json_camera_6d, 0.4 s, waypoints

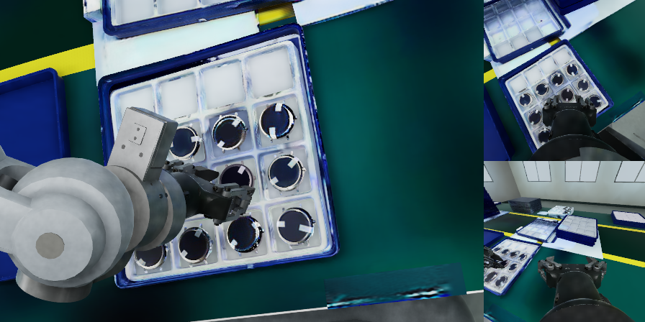R 259 -105 501, -10 -61 79, 87 -44 -22, 102. L -11 26 712, 41 -7 91, 86 36 -36, 51. Camera 697, -32 -17 -93
{"right": {"position": [0.259, -0.105, 0.501], "rotation": [-0.481, -0.666, -0.571, 0.871, -0.437, -0.224], "gripper": 0.102}, "left": {"position": [-0.011, 0.026, 0.712], "rotation": [0.306, -0.929, -0.210, 0.860, 0.364, -0.358], "gripper": 0.051}}

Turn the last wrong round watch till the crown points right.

{"right": {"position": [0.259, -0.105, 0.501], "rotation": [-0.481, -0.666, -0.571, 0.871, -0.437, -0.224], "gripper": 0.102}, "left": {"position": [-0.058, 0.011, 0.711], "rotation": [0.343, -0.926, -0.161, 0.853, 0.378, -0.358], "gripper": 0.050}}
